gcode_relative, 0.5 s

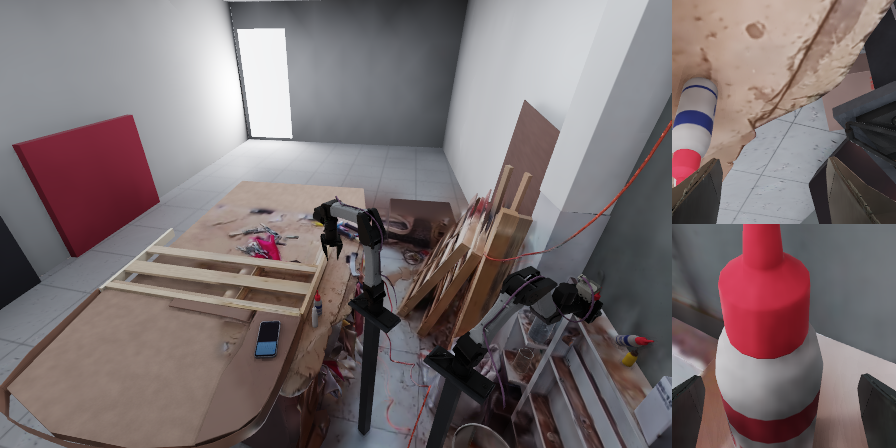R 535 -440 174, 87 -49 0, -49 -87 0, 67. L -13 467 201, -1 -2 -100, 82 -58 0, 44. Camera -801 -405 1064, 59 63 -50, 73 -68 0

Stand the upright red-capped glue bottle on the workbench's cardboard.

T1 G91 G1 X-0.2 Y0.1 Z-0.1 A0.0 B0.1 C0.0 S67.2
T2 G91 G1 X0.0 Y0.0 Z0.0 A0.0 B0.0 C0.0 S43.6
